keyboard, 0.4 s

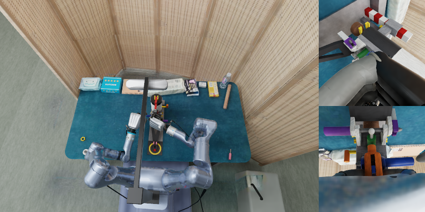R -20 1125 505, 1 60 80, -100 -4 4, 28, tips -9 103 115, -23 124 146, -29 85 92, -45 83 82, -60 78 70. L -90 1127 496, 71 52 47, 6 -71 70, 28, tips -2 93 114, 16 117 143, 19 65 66, 34 65 59, 50 71 53. Camera 1322, 0 89 46, 100 0 0

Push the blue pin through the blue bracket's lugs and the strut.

R> d2 z17 L> z7
